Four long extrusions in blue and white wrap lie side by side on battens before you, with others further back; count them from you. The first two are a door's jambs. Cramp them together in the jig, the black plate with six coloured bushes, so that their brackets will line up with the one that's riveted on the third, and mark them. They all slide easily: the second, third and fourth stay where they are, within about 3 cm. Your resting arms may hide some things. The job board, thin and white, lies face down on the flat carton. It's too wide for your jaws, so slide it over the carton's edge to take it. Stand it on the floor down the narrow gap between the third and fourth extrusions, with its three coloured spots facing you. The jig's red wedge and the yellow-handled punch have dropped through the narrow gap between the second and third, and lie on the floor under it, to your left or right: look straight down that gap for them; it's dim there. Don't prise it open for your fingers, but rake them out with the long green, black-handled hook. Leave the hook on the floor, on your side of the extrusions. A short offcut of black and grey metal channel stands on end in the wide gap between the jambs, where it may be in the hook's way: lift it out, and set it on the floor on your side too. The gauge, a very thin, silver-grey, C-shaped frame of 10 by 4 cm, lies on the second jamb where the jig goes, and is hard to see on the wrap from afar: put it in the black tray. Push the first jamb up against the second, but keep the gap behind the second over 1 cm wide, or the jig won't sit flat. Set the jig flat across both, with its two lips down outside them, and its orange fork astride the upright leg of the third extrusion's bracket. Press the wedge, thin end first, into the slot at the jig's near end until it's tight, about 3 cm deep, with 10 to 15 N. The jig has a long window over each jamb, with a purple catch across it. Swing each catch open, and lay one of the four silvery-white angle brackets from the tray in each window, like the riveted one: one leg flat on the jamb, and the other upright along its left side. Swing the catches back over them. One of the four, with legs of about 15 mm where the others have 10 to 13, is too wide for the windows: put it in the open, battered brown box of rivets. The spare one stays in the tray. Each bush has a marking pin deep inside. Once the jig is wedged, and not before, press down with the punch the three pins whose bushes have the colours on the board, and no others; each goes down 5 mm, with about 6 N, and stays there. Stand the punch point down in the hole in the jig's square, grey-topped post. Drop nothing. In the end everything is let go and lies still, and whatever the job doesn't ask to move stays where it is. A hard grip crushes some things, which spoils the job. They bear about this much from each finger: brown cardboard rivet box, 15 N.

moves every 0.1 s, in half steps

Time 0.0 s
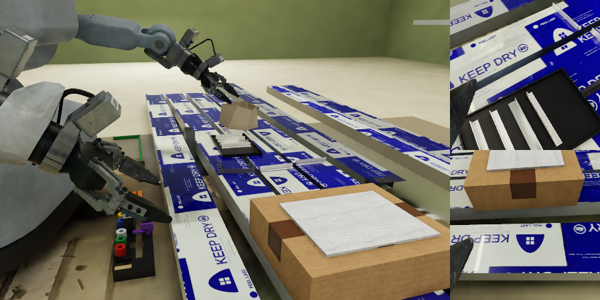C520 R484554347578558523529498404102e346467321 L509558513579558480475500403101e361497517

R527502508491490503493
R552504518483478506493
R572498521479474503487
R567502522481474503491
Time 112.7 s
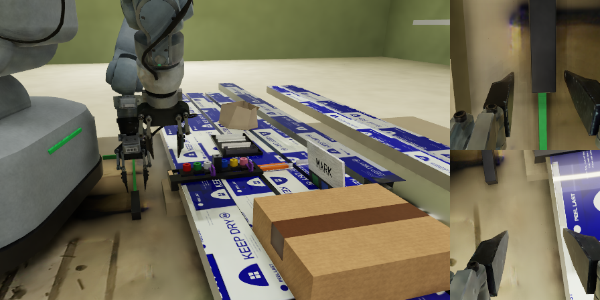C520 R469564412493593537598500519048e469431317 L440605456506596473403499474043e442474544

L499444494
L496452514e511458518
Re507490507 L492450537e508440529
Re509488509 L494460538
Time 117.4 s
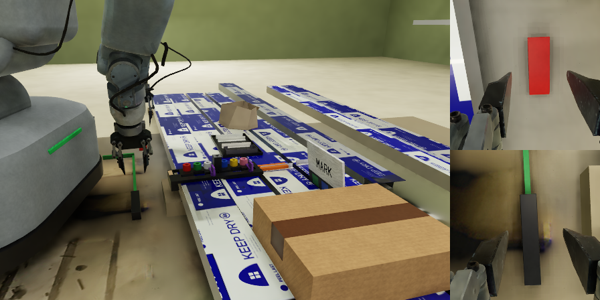C520 R441590451491594533596499527048e484462363 L421593563504597478402499480047e400430567

hold
hold
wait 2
L495526507
L492552515
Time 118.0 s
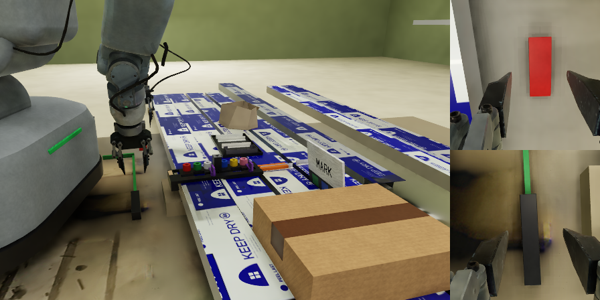C520 R441590451491594533596499527048e484462363 L421596563505597477402500479047e404432567

L485566522
L480566527
L481558517
L487550508
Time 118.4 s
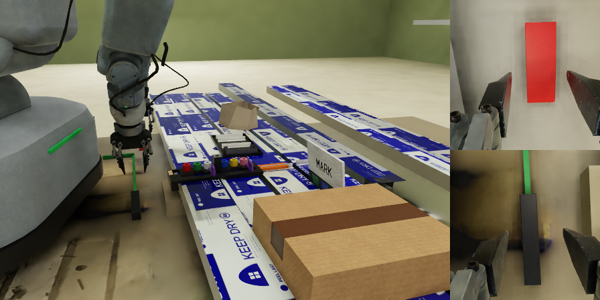C520 R441590451491594533596499527048e484462363 L420607566504597477402499480047e419443565

L494540501
L498534500
L502520500502500500467
L502508500500500500467
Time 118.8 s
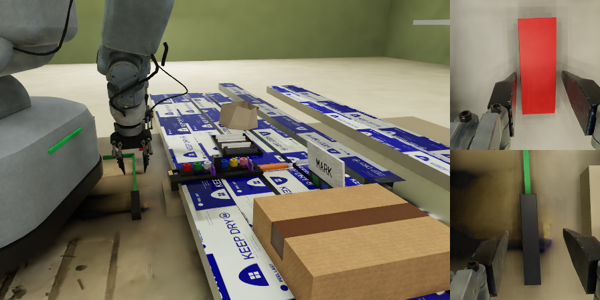C520 R441590451491594533596499527048e484462363 L419613566503598478402499480033e424450562

L504500501500500498476
L502500500500500500488
L502500498500500500488
L504500499500500500488
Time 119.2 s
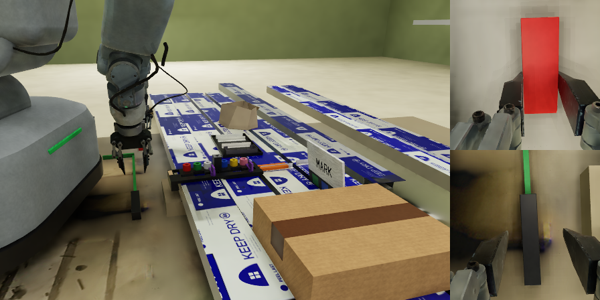C520 R441590451491594533596499527048e484462363 L418613566503598478402499480027e422448563

L504458499
L504414499
L504392499
L510394485
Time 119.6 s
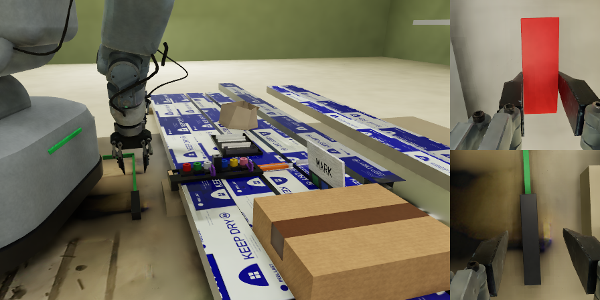C520 R441590451491594533596499527048e484462363 L416597568501598479402497481027e407434567

L519394483497496495490
L524394486497496493490
L526436490499498494490e425464485
L522478491e492484497
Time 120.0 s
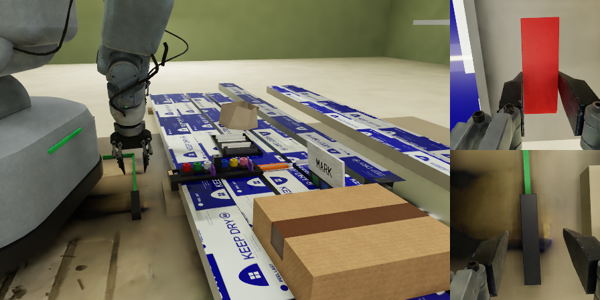C520 R441590451491594533596499527048e484462363 L418581567504598479402499479027e382423565

L505498493
hold
hold
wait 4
R497520506
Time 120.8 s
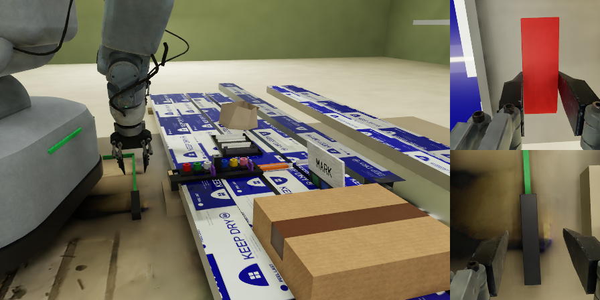C520 R441590451491594533596499527048e484462363 L419581566503598478402499480027e383423565

R494542511
R490554515
R490554515
R492552515e475550504
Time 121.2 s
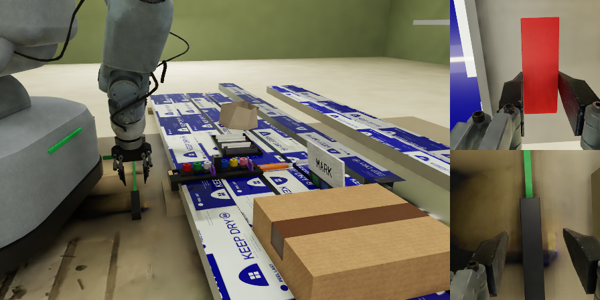C520 R440599454492594533596499527048e482468368 L419581566503598478402499480027e383423565

R492550513e472552498
R494544513
R498540514
R497536518
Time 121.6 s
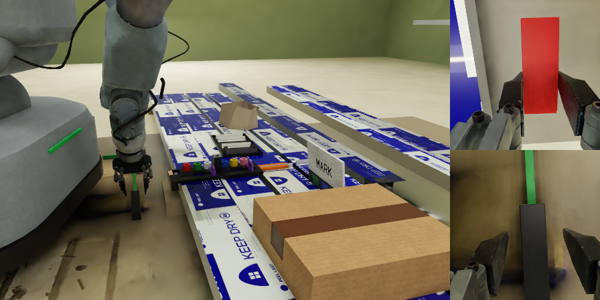C520 R439609457492594533596499527048e477477369 L419581566503598478402499480027e383423565

R496536514e476536500
R497522506500498502460e481528491
R498508502500500502460
R504500501500502500463
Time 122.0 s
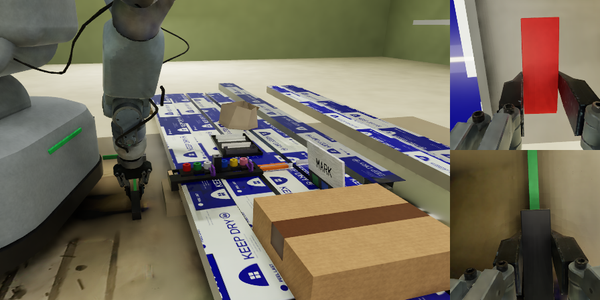C520 R438613458491594533596499528022e474481369 L419581566503598478402499480027e383423565

R500498500502502500479
R500498500502500500479
R500500502500500500479
R500452502
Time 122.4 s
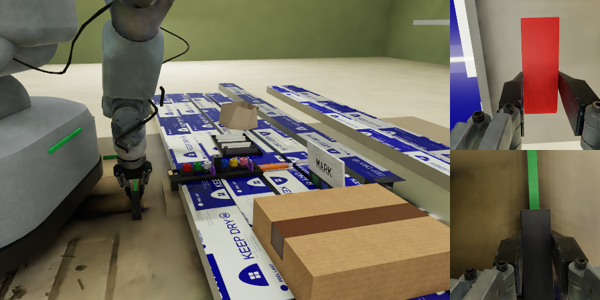C520 R438612457491594533596499528022e475480368 L419581566503598478402499480027e383423565

R500404502
R499374508
R494372511
R493422509
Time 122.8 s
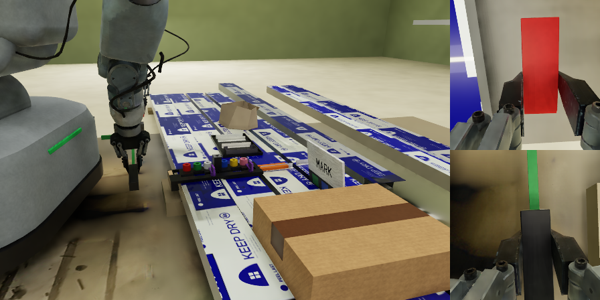C520 R439591457491594532596499527022e479471363 L419581566503598478402499480027e383423565

R495468507
R496496499
hold
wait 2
R500452498
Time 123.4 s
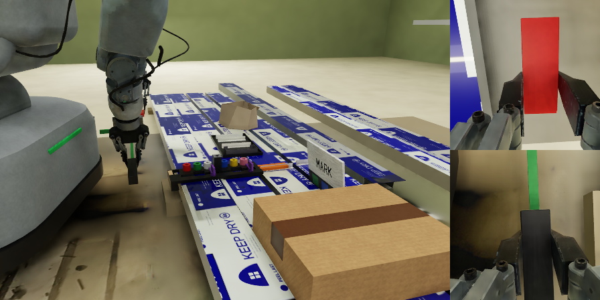C520 R438588457491594532596500528022e480469361 L419581566503598478402499480027e383423565

R501404496
R507402481502506500490
R509428457502512500490e514438449
R510464435500516500490e503450442
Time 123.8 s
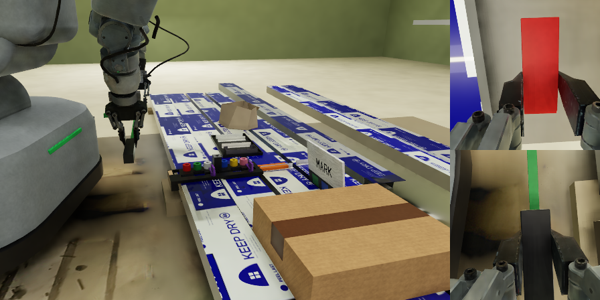C520 R441572451493594533598500521022e483459353 L419581566503598478402499480028e383423565

R510482433502516498490
R507494428500518500490
R509496429500518502490e492462448
R510494433502518502490e496452457
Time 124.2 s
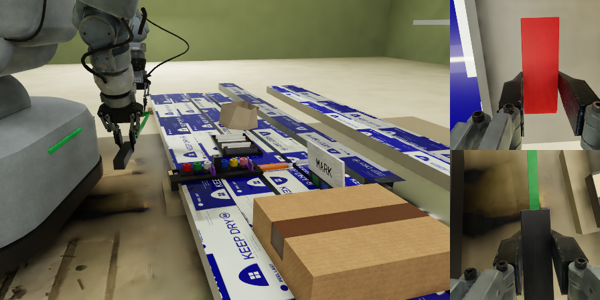C520 R443571437498594535600500508022e480453340 L419581566503598478402499480028e383423565

R515496427500518498490
R511498427498520500490
R509496429500518502490e481462451
R512494431500518500490e483456455
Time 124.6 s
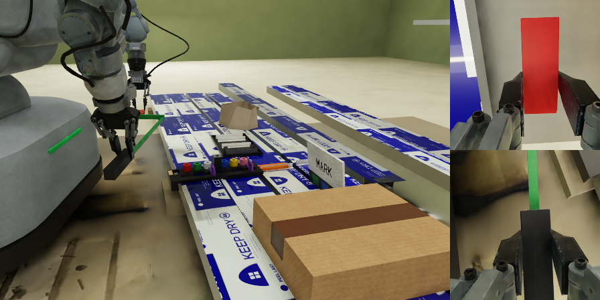C520 R447570423502594534600500494022e476445329 L419581566503598478402499480028e383423565

R515496425498518500490
R509498429500520500490
R511498429500520500490
R505498428500520500490
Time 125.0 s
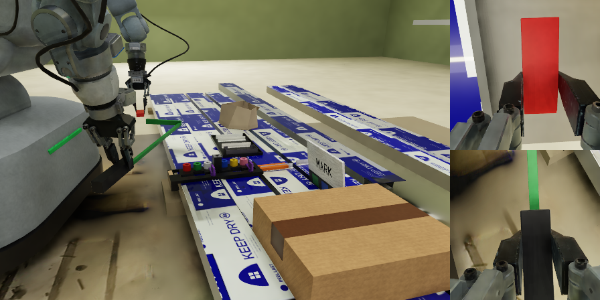C520 R449570410507594533598499482022e470440319 L419581566503598478402499480028e383423565

R505496430500520500490
R499498429500520502490
R498498431502520500490
R493500428500522500490
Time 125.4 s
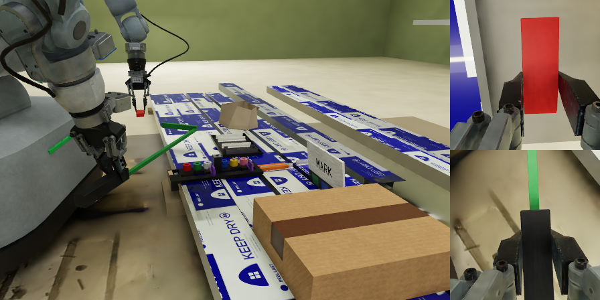C520 R451569394513594532594499466022e456434306 L419581566503598478402499480028e383423565

R487500427500524502490
R484500431500522500490e411484444
R482502431500522500490e403486447
R474502433500524502490
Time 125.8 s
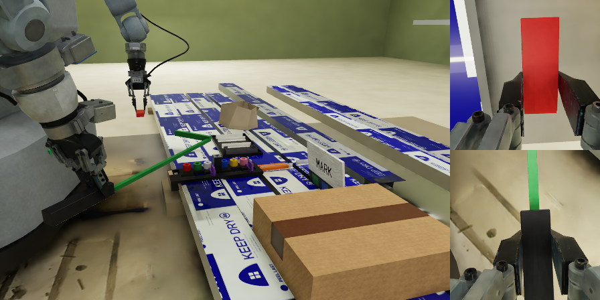C520 R448570379518594529587499451022e438431295 L419581566503598478402499480028e383423565

R473502435502524500490
R469504437502524500490
R466506434500524502490
R463506438500524500490
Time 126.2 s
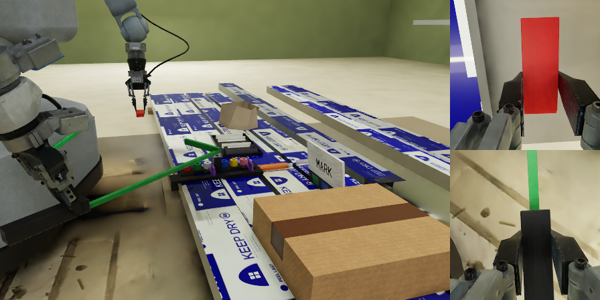C520 R442570366522594527578499437022e415428289 L419581566503598478402499480028e383423565

R460508441500524500490
R456510445500526500490e301512518
R459506439498526500490
R450508444500522500490
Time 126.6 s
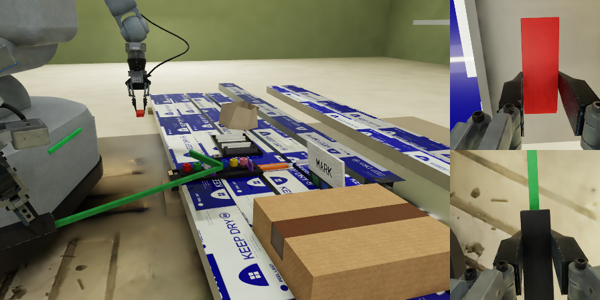C520 R434571356526594523568499426022e381430291 L419581566503598478402499480028e383423565

R445508449500520500490
R443510449498520502490
R443510451500520502490e463472517
R442510453500520500490e469472516
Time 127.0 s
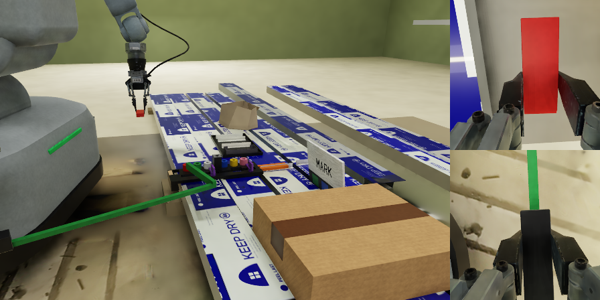C520 R423573346530594519555500416022e368424295 L419581566503598478402499480028e383423565

R439510448498520502490
R437510450498522502490
R437512452500522502490
R437512452500522502490
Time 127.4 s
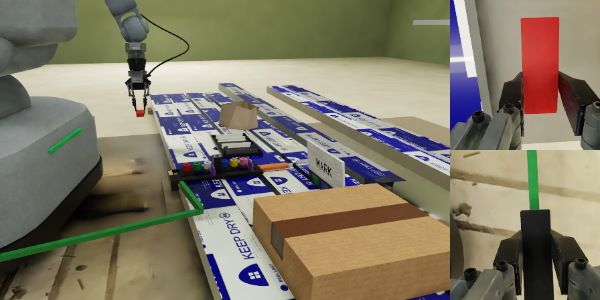C520 R413574337532594514543499410022e361420299 L419581566503598478402499480028e383423565

R437512452500520502490
R436512454500520502490e482488513
R437512452500520502490e484490512
R447530462500516502490
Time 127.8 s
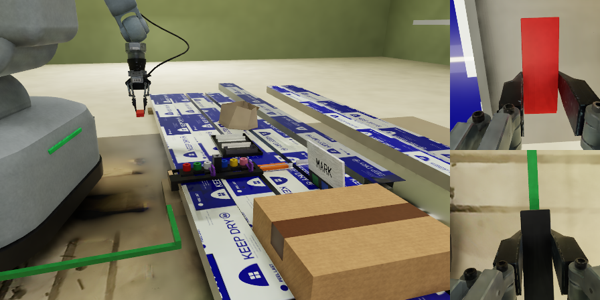C520 R401577327534594509528499404022e356419302 L419581566503598478402499480028e383423565

R460548472500510502490
R482558487
R493556495
R496546499
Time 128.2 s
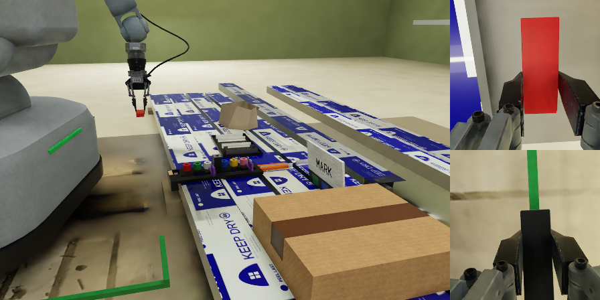C520 R398587325534594508525499403022e354428303 L419581566503598478402499480028e383423565

R496526497
R494522499
R496524501e477526519
R496524501e472526522
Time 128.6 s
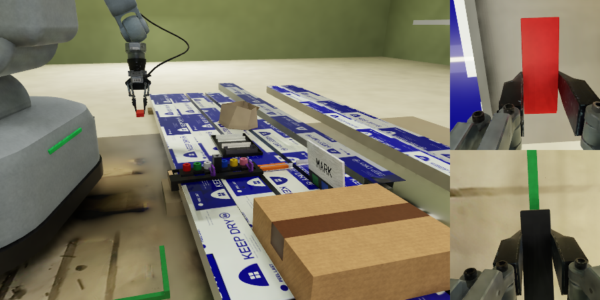C520 R397592325533594508525500403022e351433305 L419581566503598478402499480028e383423565

R496520497
R499516496
R494516499
R496516501e477518521
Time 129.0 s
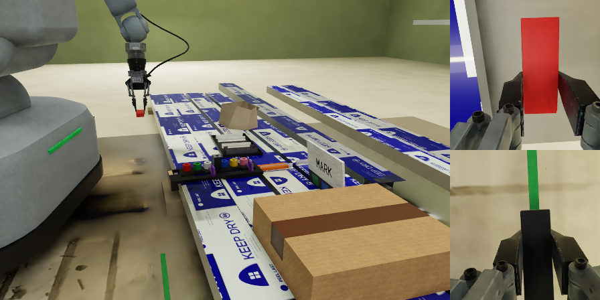C520 R398595324534594508525499403022e349436307 L419581566503598478402499480028e383423565

R496516501e472520526
R498510498
R503504494
hold
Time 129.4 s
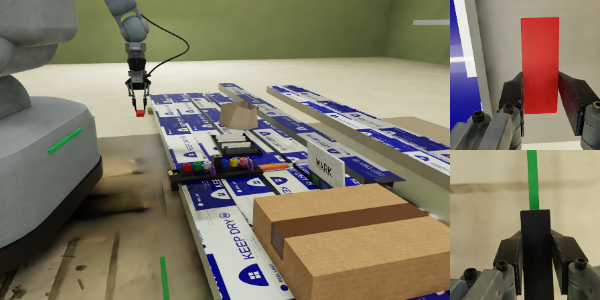C520 R397597325533594508525500403022e346438310 L419581566503598478402499480028e383423565

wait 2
R502520500
R508538501
R510548503500502502490
R508550503499500504490e478558535
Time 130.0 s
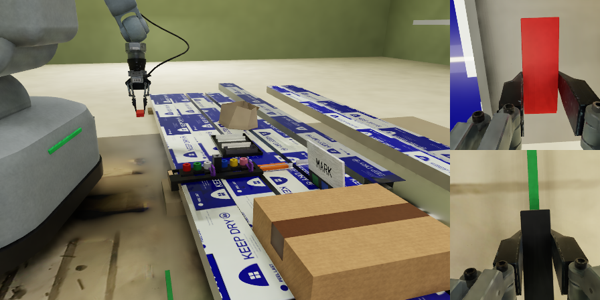C520 R399604325533594508525499403022e346446312 L419581566503598478402499480028e383423565

R517548509e476560541
R528544504500502502490
R553524508
R562508520e497538520
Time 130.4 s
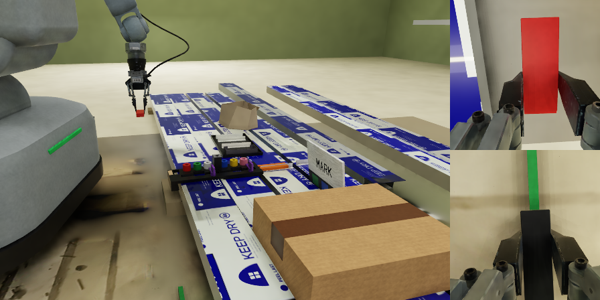C520 R404611326531595507525500403022e344455316 L419581566503598478402499480028e383423565

R573498525e494538525
R578496522
R580496520498500500490
R578498522
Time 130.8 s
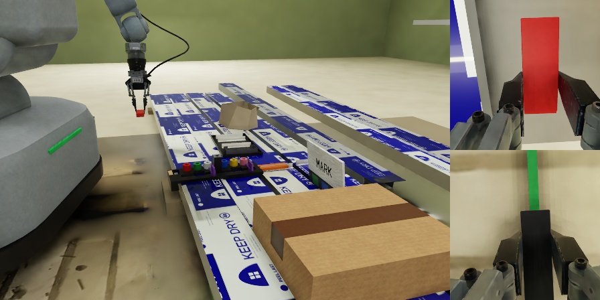C520 R419611330530595507525499403022e345463320 L419581566503598478402499480028e383423565

R577498526e509546520
R575498524e509548522
R578496522
R580496520
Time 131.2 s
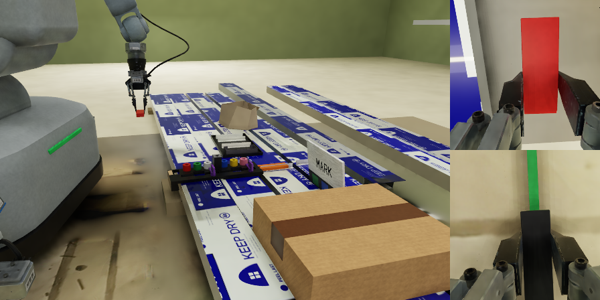C520 R434611334530595506525499403022e348472322 L419581566503598478402499480028e383423565

R575498526
R573498525
R575498526
R575498524e534550517
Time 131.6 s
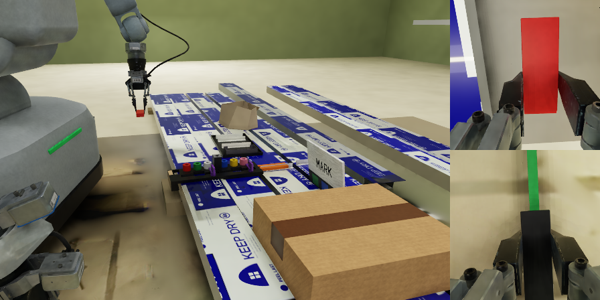C520 R448611338530595507525499403022e355480323 L419581566503598478402499480028e383423565

R575500524502500500490e535550520
R573500523
R576498520
R571500523
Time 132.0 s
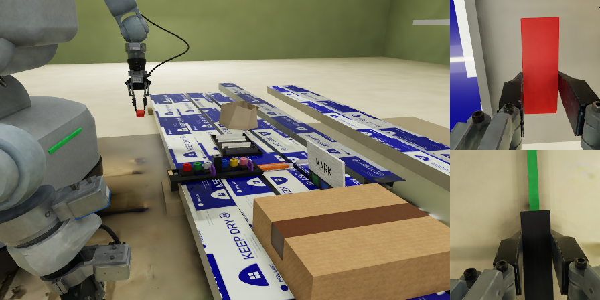C520 R462611342529595507525500403022e364489325 L419581566503598478402499480028e383423565

R572502521
R574500521498500500490
R559500521498486502490e586492442
R545500523497472504490
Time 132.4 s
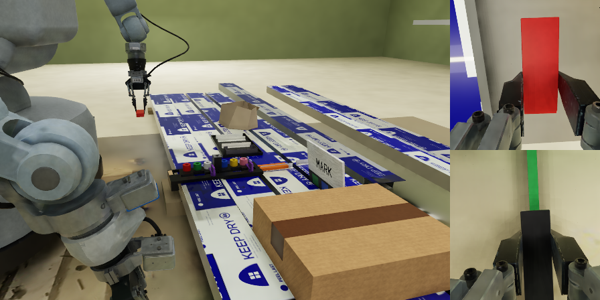C520 R475610346529595508527500404022e376491319 L419581566503598478402499480028e383423565

R521502523497464504490
R503502521497462506490
R470502510499476506490
R448500494499490504490
